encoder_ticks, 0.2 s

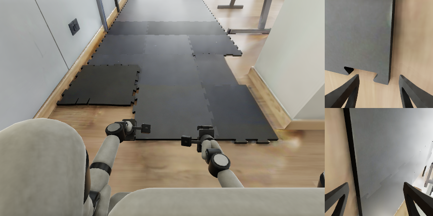R joints 25 13 -15 -109 -91 14 -30, 517 -130 98, 77 0 -64, 64 1 77, 74. L joints 2 15 -5 -86 -73 0 -59, 554 219 55, 33 -7 -94, -94 1 -33, 51. Torso joints 14. Base. Camera 64 60 753, 70 0 -71, 0 -100 0
2333,2196,1873,806,1018,2208,1702,74,2071,2217,1995,1070,1219,2051,1372,51,14,0,0,2048

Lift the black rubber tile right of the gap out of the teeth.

2333,2196,1873,806,1017,2209,1702,74,2047,2217,2003,1096,1227,2045,1349,52,14,0,0,2048
